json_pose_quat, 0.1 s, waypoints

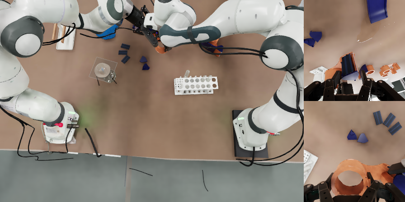R 391 -24 151, -1 0 -100, 81 59 -1, 78. L 465 41 189, -3 -63 -78, 94 -29 19, 55. Camera -185 8 1154, 25 1 -97, 3 -100 -1
{"right": {"position": [0.391, -0.024, 0.151], "rotation": [0.006, -0.455, -0.891, 0.003], "gripper": 0.078}, "left": {"position": [0.465, 0.041, 0.189], "rotation": [0.264, 0.776, 0.536, -0.202], "gripper": 0.055}}

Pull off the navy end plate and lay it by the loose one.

{"right": {"position": [0.391, -0.025, 0.152], "rotation": [0.005, -0.456, -0.890, 0.003], "gripper": 0.039}, "left": {"position": [0.464, 0.041, 0.187], "gripper": 0.015}}
